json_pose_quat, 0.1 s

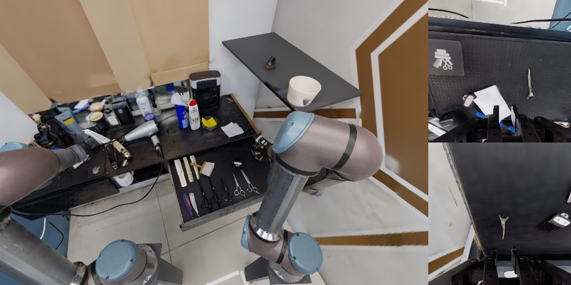R 544 -287 45, 62 17 -77, -26 96 0, 26. L 466 795 96, 42 20 -88, -41 91 2, 22. Camera -88 -5 921, 62 -2 -78, -3 -100 0
{"right": {"position": [0.544, -0.287, 0.045], "rotation": [0.339, -0.124, 0.932, 0.047], "gripper": 0.026}, "left": {"position": [0.466, 0.795, 0.096], "rotation": [0.233, -0.200, 0.950, 0.058], "gripper": 0.022}}

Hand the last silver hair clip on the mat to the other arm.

{"right": {"position": [0.544, -0.288, 0.046], "rotation": [0.338, -0.123, 0.932, 0.048]}, "left": {"position": [0.429, 0.842, 0.086], "rotation": [0.244, -0.294, 0.921, 0.078]}}
